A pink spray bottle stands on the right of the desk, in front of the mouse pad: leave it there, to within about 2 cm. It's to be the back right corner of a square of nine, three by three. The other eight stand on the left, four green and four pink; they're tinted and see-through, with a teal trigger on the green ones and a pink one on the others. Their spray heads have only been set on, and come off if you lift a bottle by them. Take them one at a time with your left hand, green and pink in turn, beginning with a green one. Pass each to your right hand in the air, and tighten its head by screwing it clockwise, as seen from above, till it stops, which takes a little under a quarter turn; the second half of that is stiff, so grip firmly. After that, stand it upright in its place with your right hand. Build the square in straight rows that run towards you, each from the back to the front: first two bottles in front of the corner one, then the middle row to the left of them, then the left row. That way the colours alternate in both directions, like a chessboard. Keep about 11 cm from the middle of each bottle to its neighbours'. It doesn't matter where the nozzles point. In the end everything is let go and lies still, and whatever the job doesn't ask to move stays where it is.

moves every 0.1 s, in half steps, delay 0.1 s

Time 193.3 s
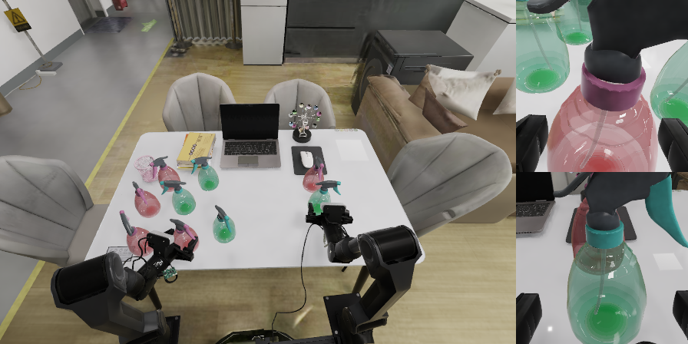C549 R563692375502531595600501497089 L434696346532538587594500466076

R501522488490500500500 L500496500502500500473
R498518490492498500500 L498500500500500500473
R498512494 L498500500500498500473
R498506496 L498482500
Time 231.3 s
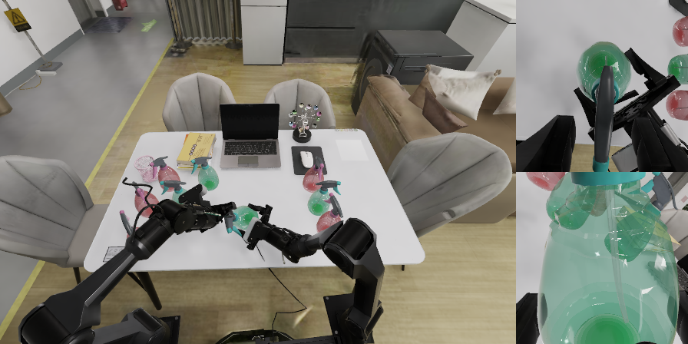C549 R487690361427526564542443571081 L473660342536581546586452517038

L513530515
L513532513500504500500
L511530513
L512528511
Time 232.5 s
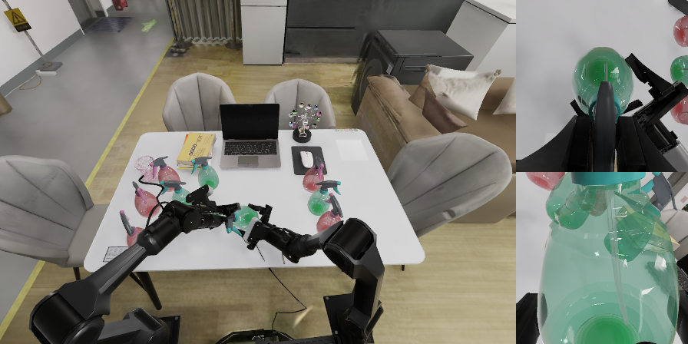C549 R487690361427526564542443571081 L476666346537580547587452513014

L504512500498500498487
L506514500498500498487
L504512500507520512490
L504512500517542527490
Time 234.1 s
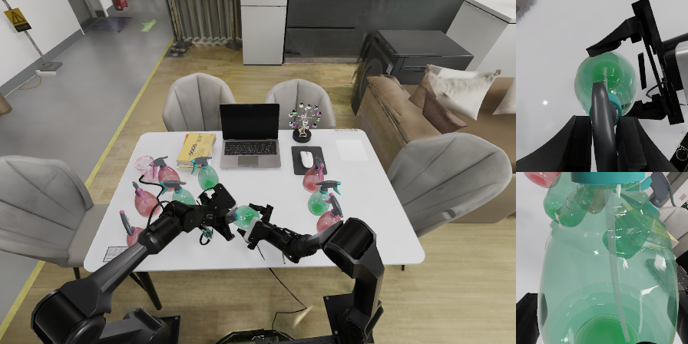C549 R488691362428526564543444571081 L476666348539579548557521421016

L496512490509526522490
L496512490509526520490
L496512490507526520490
L496512490507524520490
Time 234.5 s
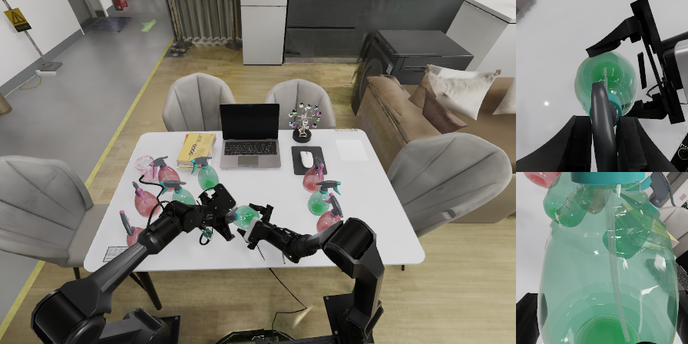C549 R488691362428526564543444571081 L476666348539578548555522420016

L496512492505522518490
L498510492505518514490
L496510492503514512490
L496510492502512510490
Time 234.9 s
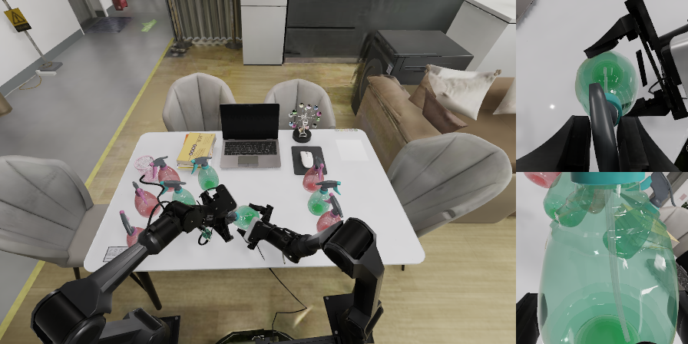C549 R488691362428526564543444571081 L476666348539578549550526418018

L498508492500508508490
L496508494498506506490
L498508494
L498506496
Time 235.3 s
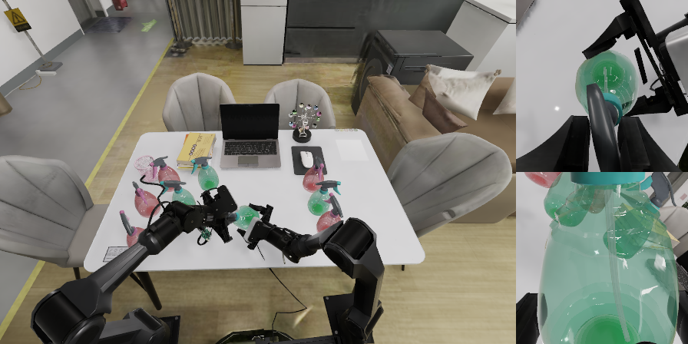C549 R488691362428526564543444571081 L477666348538579549546529416019

L498506496
L498506496
L498504496
L498504498
L498504498
L500504498
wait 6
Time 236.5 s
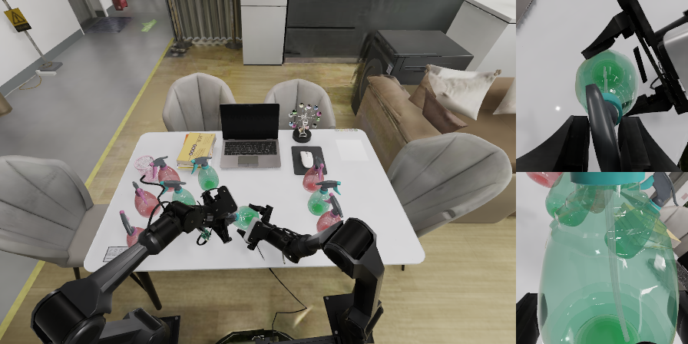C549 R488691361428527564542444571081 L476666348538579548545530416019

hold
L500504498498498500520
L500502498498498500520
L500502500496494496515
R506510500 L511474521499472474500
R508522498494502496490 L515462529501468468500
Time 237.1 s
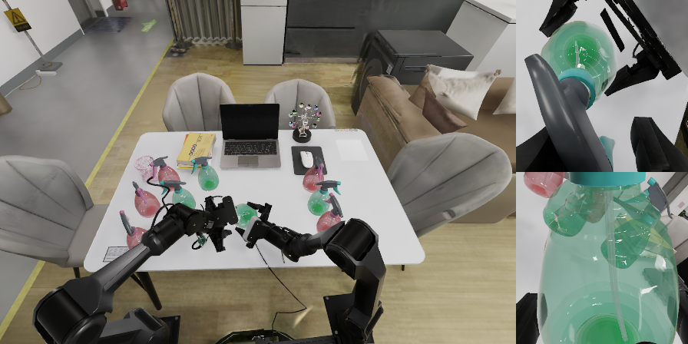C549 R486688362426523564542442570081 L474672344532585541527533410037

R508522498494502494490 L513464527501468470500
R508522498494502494490 L511468521501472474500
R506520498496500494490 L502462508499478480500
R506520496496500494490 L494454498501482484500
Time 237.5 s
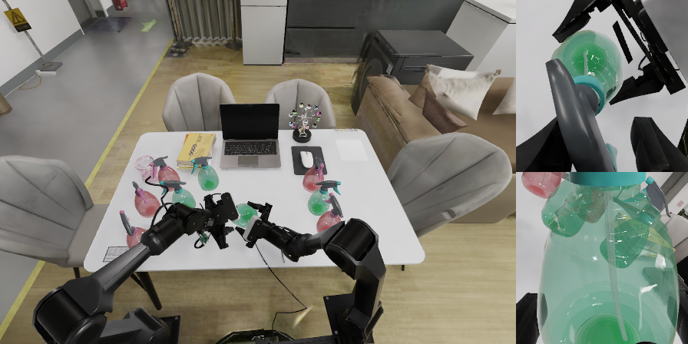C549 R486688362427523564543443570081 L476669346536582544537531413037

R506518496496500494490 L481442479498488490500
R504512498 L468436462494490494500
R502504500 L471456467492490496500
R515500523496514506490 L467468472494486494513
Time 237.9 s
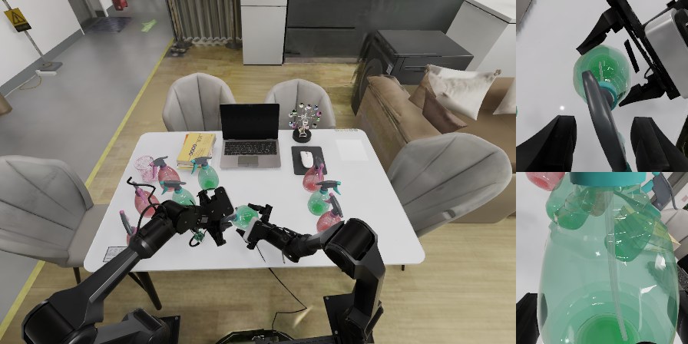C549 R487690361427526563542444571081 L473659343538580547540532414037

R530498547491528514490 L461478478496484492513
R543496566487538519490 L448498490499474484506
R548490578489544524490 L442522499501468480500
R550484580491546528490 L438550509503464476512
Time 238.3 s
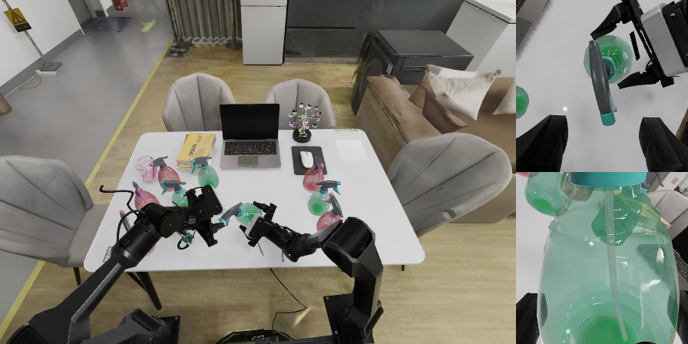C549 R493692368437528573555450567081 L466656341538576553549532419049

R550482580491546528490 L439560517507460472512
R550480578493546528490 L439562517511458470521
R551480576495544528490 L441560517511456468515
R549482570497542526490 L441558515513454469522
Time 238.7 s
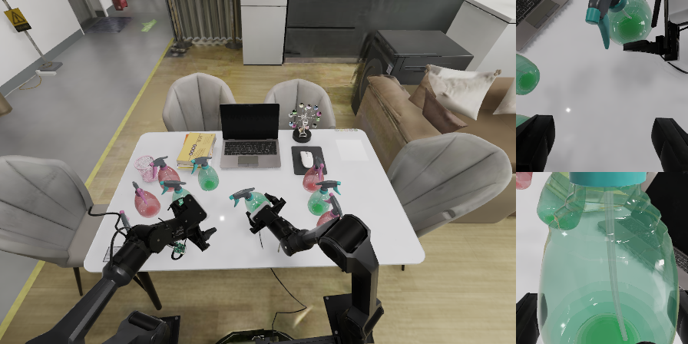C549 R501692380454526585576461552081 L456666343535567565567530432074

R549482568497540524490 L439556513511452470515
R549480564499540524490 L438554509511452472508
R549478564499540524490 L436552507511450472500
R549482560501538524490 L434550501511450474500
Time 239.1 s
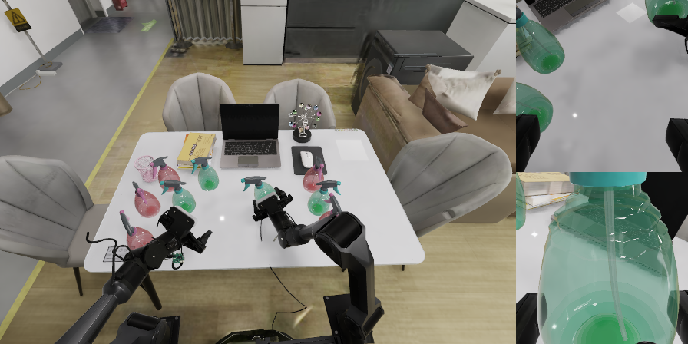C549 R510693390472525593589471534081 L447674345527557578584526452089

R547482558501536524490 L432548497511450474500
R547484556501536522490 L430544491511450476500
R547482556503536522490 L437540487511454476500
R548482554503536522490 L439534483511456478500
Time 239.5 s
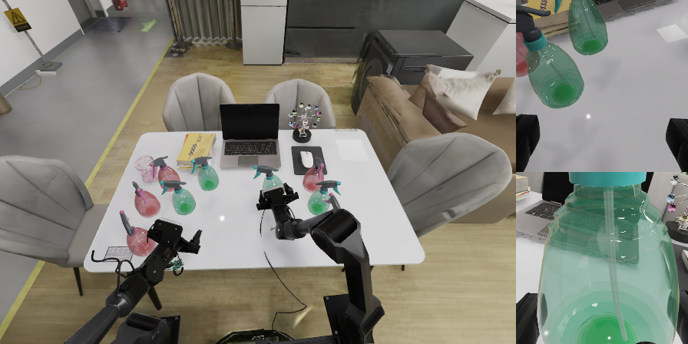C549 R518693398491525596597482514081 L436681344508549587596519480089

R548484554505534520490 L437530479511456478500
R548484552505534518490 L433526477509452478500
R548484552507534518490 L431524475509452478500
R550494550507534518490 L429518475509452482500
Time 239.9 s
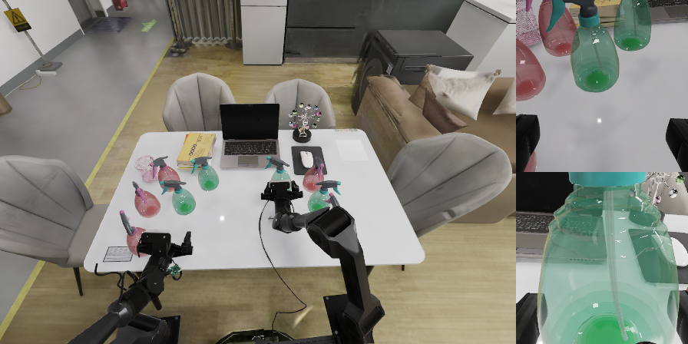C549 R526696406509526596599492493081 L425684341490544589599509506089

R550504550509532518490 L429516475509452486500
R534520540507522512490 L431508477508452490500
R519530529508514508490 L431506479508454494500
R503514518508504504490 L453508486502468498500
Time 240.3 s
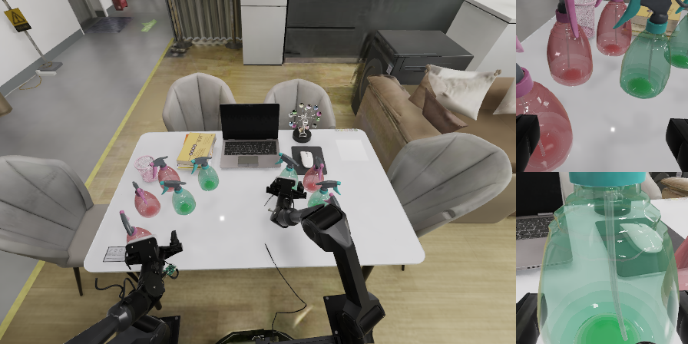C549 R534703411523527594597498477081 L413683337468538586594500535089

R495498514510500502490 L462504488502474502500
R493484512510498502490 L468500493502476502500
R491488512508496502490 L470496497504476504500
R490488510506494502490 L482494501504486504500
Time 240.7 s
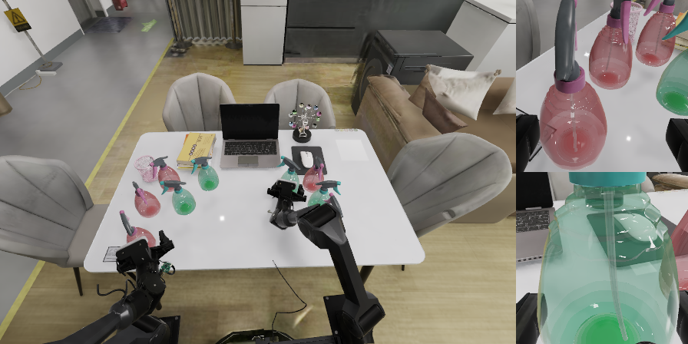C549 R535706411525525593597500474081 L406683334453538580586499551089

R488488509506494500490 L488492503504490504500
R488490509504494500490 L492492506504492504500
R488492509504494500490 L492490508504492506500
R488494507502492500490 L494490508504492506500
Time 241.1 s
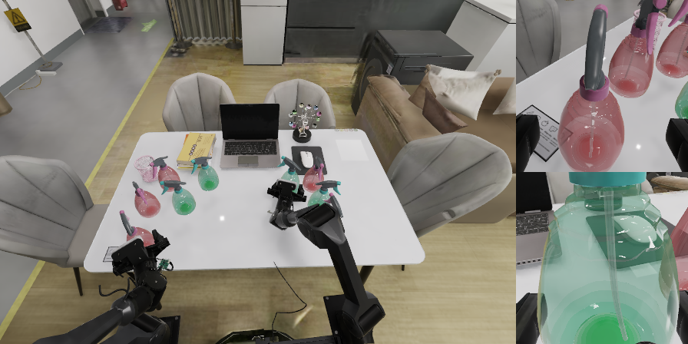C549 R535706412526524594596500473081 L403682333445536575581498559089

R488494507502492500490 L494490508504494506500
R488496507502492500490 L494490508504494506500
R488496505502492500490 L496492510504496506500
R488498505502494500490 L501496512502500506500
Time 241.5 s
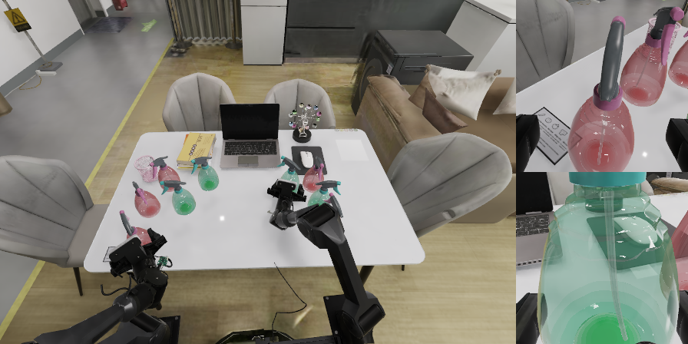C549 R535706412525523594597500474081 L400680333440535572576498565089

R488498505500494500490 L505498512502504506500
R488496505500494500490 L507500512502506506500
R488498505500492500490 L507500512502508506500
R488498505500492500490 L509500512502508506500
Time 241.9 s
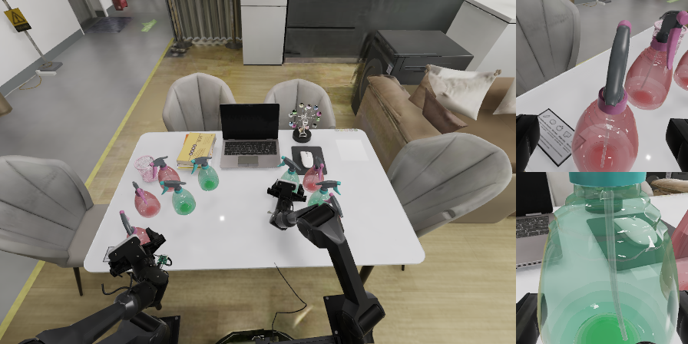C549 R535706412525522594596501474081 L400680333438535571575498566089

R490498506500494500490 L510498510502508506500
R492498504 L506500506500506504500
R494498502 L502500502
R494498502
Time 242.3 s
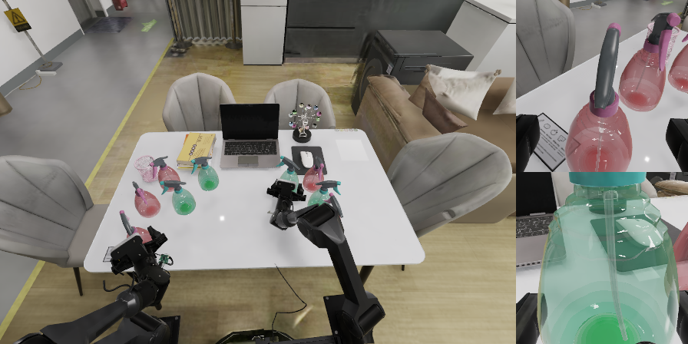C549 R534706413524522595597500476081 L401679334440533573577499564089

R496498500 L500504498
L500504498
hold
hold
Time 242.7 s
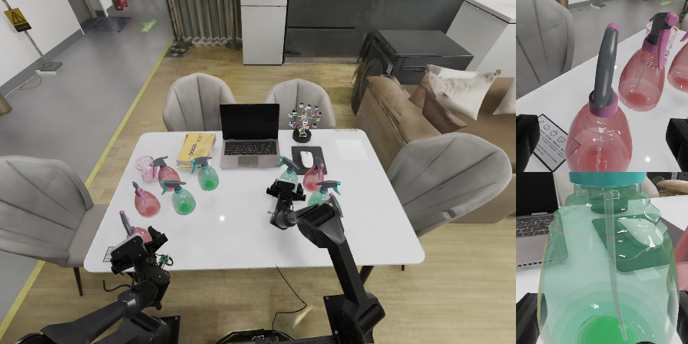C549 R534706413523522595597500476081 L401679334440533573577500564089

hold
R498498500500500500514 L487526513
R498500500500500500510 L477548529500500502500
R500498500500500500507 L472564541
R502494500 L482544535
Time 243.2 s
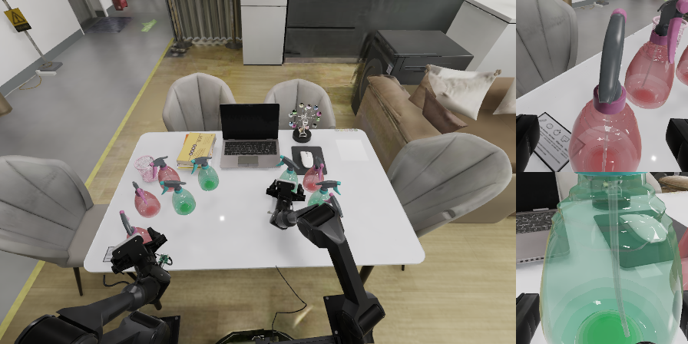C549 R533707413522525594597500477089 L398687337439535571577504564089

R504490500 L478532535508500498500
R504490500 L466522535510496500500
R502486494 L465514530512492501500
R500482490 L471500531514494501500
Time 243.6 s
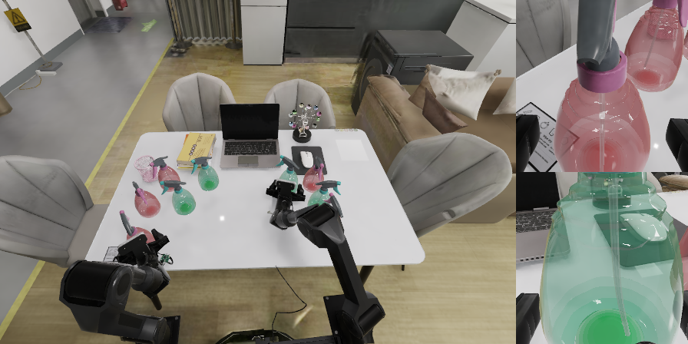C549 R533707413522524595597500477089 L395697342442539572579506561089

R495472472 L477484523516492501500
R492460456 L477476515518492503500
R491450442 L479472511518490503500
R491446436 L480470509516490503500
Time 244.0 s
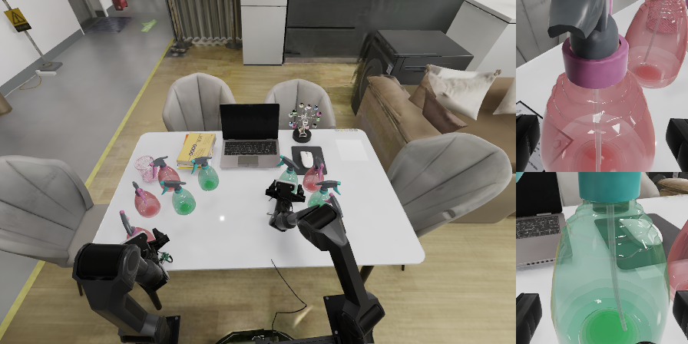C549 R532701407522523595597501477089 L395700344443539573580505560089

R495454444 L482468507516490503500
R496464454 L482466505516490503500
R501482472 L484468505516490503500
R505494486 L482468505516490503500
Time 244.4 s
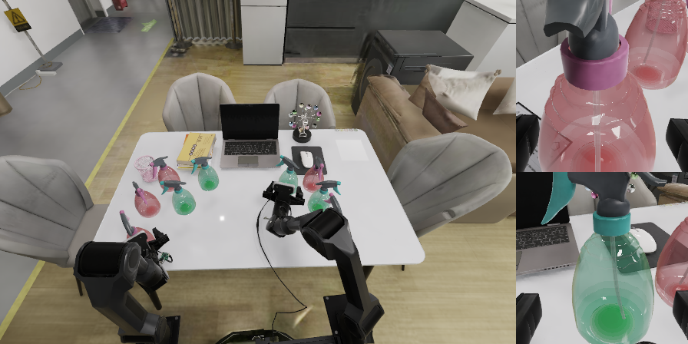C549 R529694399522522595597502477089 L394699345443538573580505560089

R508502494 L486472503514490503460
R506504496 L488478499510492500460
R506504496 L492486500506494500466
R506504496 L496490500504498500468
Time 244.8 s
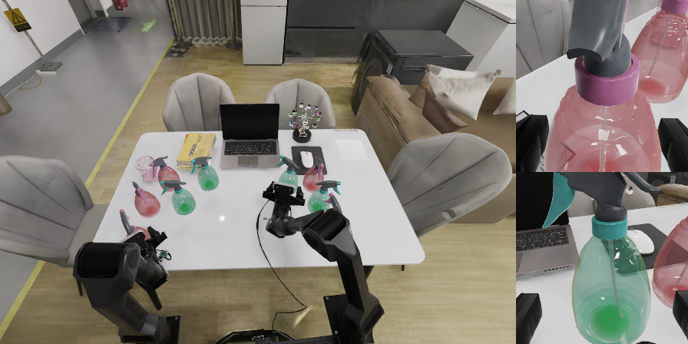C549 R529693399522522595597502477089 L392696345440534572577502563075

R504504496 L500496502502500500468
R504502498 L502498502500500500468
L502480500
L502462500
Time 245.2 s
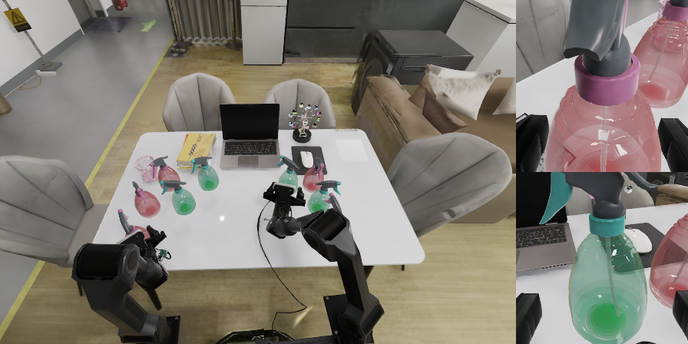C549 R530694399523522595597500477089 L392695345439533572577501564075

R484480491492486498500 L514448505496508502490
R469462483484474493500 L528442509492516502490
R455450476478462491500 L555446521490530500490
R445450471476456491500 L581454530488542501490
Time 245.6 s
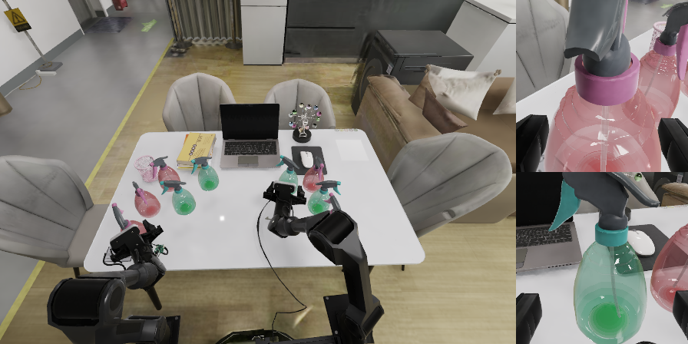C549 R528688396515527595599498485089 L394683346442531575579499561075

R445456469478454491500 L593466532488548501490
R447460468478454491500 L597472532488550501490
R461476476484464493500 L575482525488540501490
R463478474484466495500 L577484522490540504490
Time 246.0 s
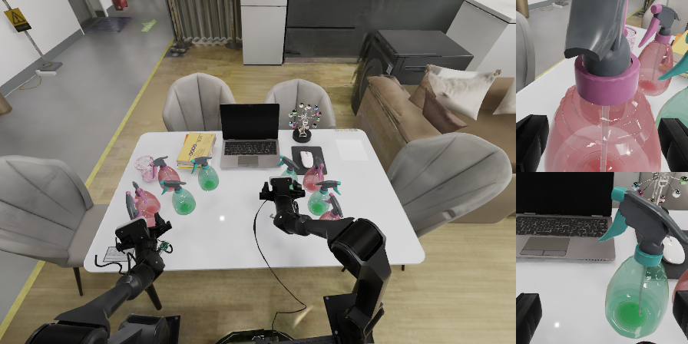C549 R520678391495536593600494508089 L406676350460533585590499543075

R463478470484464495500 L585480522490544504490
R467482474486468497500 L575484517492538504490
R465482468486464499500 L581482518492540504490
R466482464484462499500 L587480516492544504490
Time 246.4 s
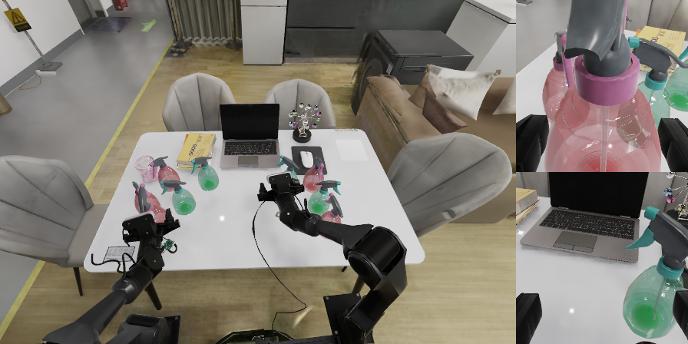C549 R516673387481540590597494524089 L416672352474534590596499528075

R467488468486466499500 L577484514492538504490
R464484464486462499500 L582482510492540504490
R464482460486460499500 L590478508492544506490
R468488464488464499500 L578484506492538504490
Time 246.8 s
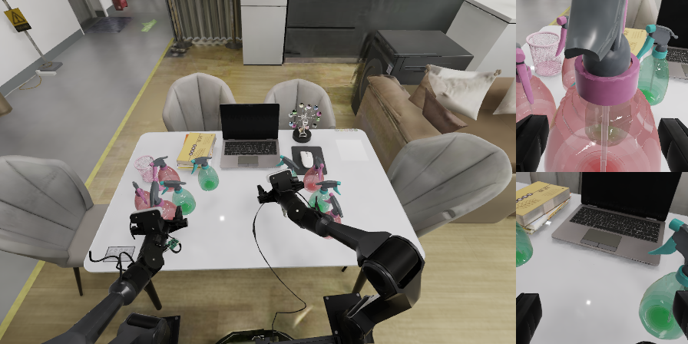C549 R513667382465543583591495541089 L426667354491535593599498511075

R464486460488462501500 L582484504494540504490
R462484456488460503500 L588480500494544504490
R468488460488466505500 L578484500494538504490
R466482458490462506500 L582482498494540504490
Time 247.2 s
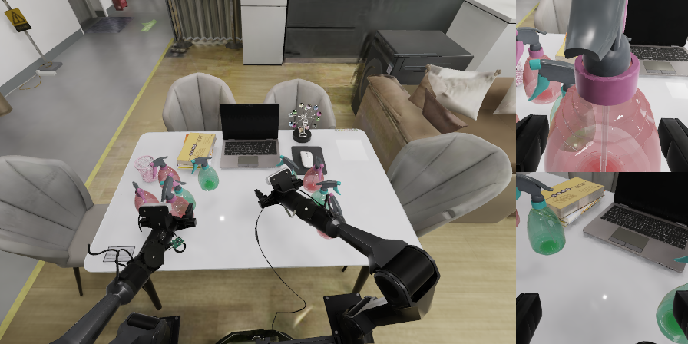C549 R509663376452546574582493557089 L437662355508534594600499492075

R464474456490460510500 L586478494494542504490
R464476460489464512500 L574482493494536504490
R458474452489460514500 L574480491494538504490
R456472446489456514500 L581476490492536506490
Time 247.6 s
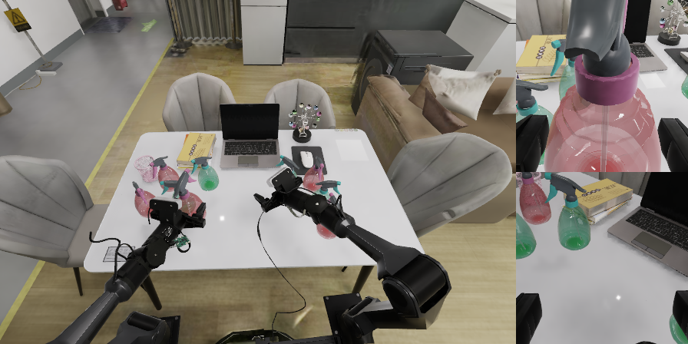C549 R508659371441546566572494569089 L447658354523535591597500476075

R460478456489464514500 L560484493496532502490
R464482464487472513500 L544494494496526502490
R462478458487468515500 L552492492496530502490
R458470446489458518500 L573480487496538500490
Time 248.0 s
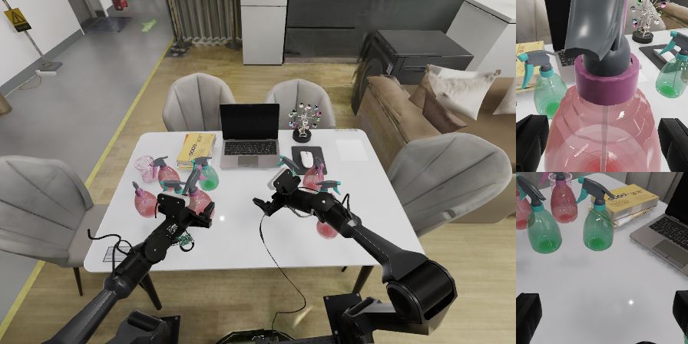C549 R506656367433546559563494577089 L455653353533535588593501464075

R460472448489460516500 L571480489496536500490
R459468440489456520500 L579480484494540500490
R459462436489454522500 L591480478494544502490
R463466442489460520500 L583488478492542502490
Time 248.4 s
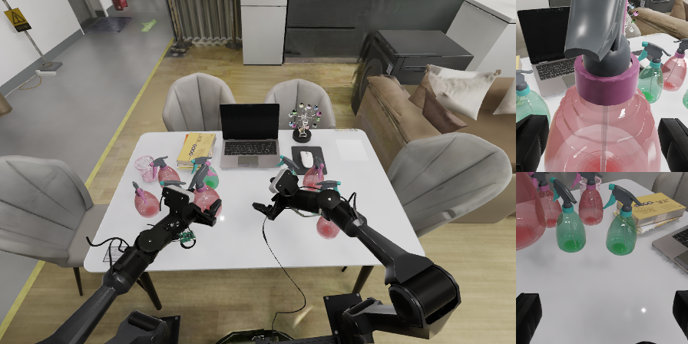C549 R504653361423544547549493587089 L463646353545532583588501452075

R461462438489458522500 L583488474492542502490
R463462440487458521500 L581490474492542504490
R465462442487458523500 L579488472494542502490
R468466452487466523500 L563496475492534502490
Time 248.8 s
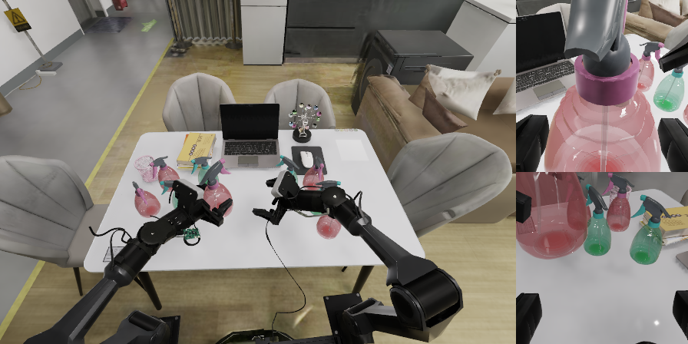C549 R502650354416543534534493594089 L472642352557532576579502439075

R470468457487470521500 L557500475492530502490
R472468461487472521500 L555498474490528500490
R472466461485472523500 L553500474490526500490
R474468461485474523500 L549502476490526498490
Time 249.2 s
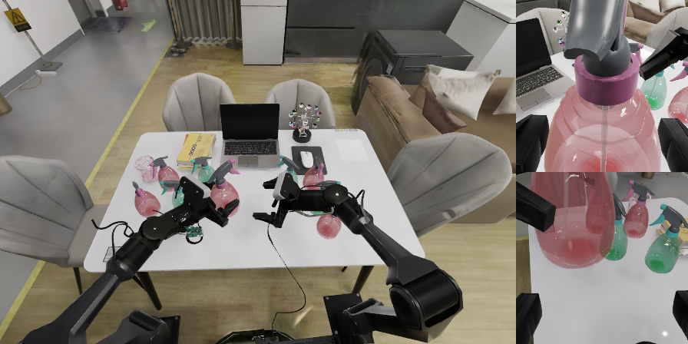C549 R501648351413542527526492596089 L477639350562532571574505433075

R474468463485476523500 L545504478490524498490
R474468465485476523500 L543504478490524498490
R475468467485476523500 L543500476492522498490
R475466467483476523500 L543500476492522498490
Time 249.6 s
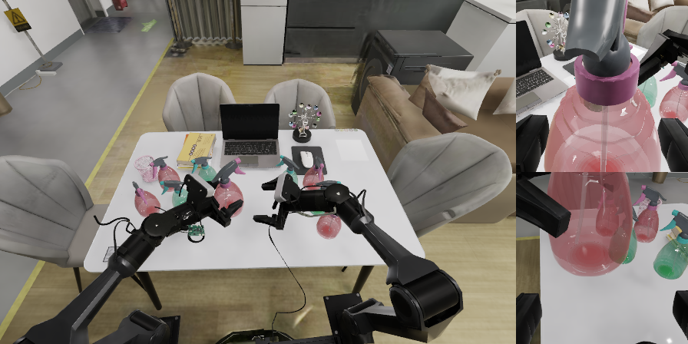C549 R500647348411541523521491597089 L479638350566532568571505430075

R475468469483478523500 L539502476490522498490
R475470473483482521500 L533506479490520498490
R477474477483484521500 L529508479490518498490
R477474479481486521500 L527510481490516498490
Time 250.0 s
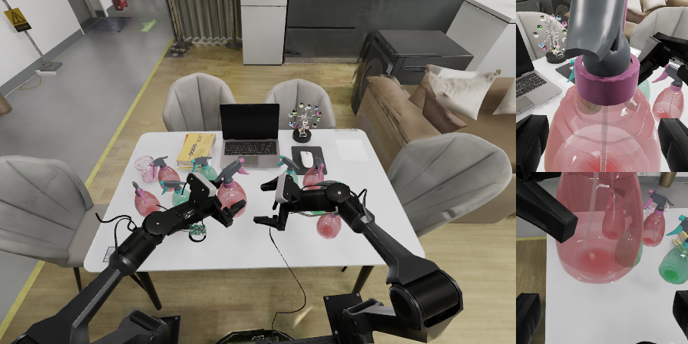C549 R500647347411540520518491598089 L481638349568532566569505427075

R477474477481486521500 L525508481490514498490
R477474477481484521500 L525508483490514498490
R479478479483486519500 L521506483492512498490
R485482481485488515500 L517506485494510498490
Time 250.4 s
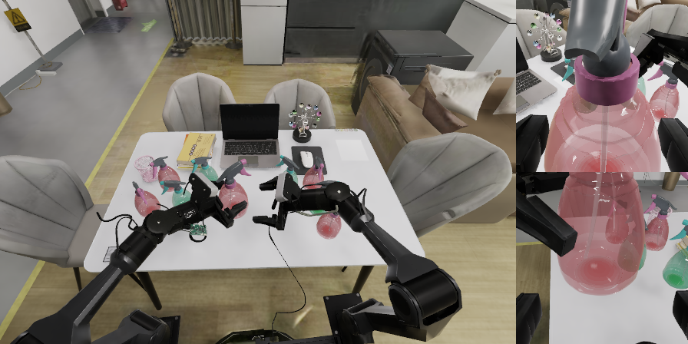C549 R498645346409537517516495599089 L483638348570534563566503425075

R489486483489492512500 L510502490496506498490
R493490488494494508500 L506502494
R496494492496496504500
R498498496
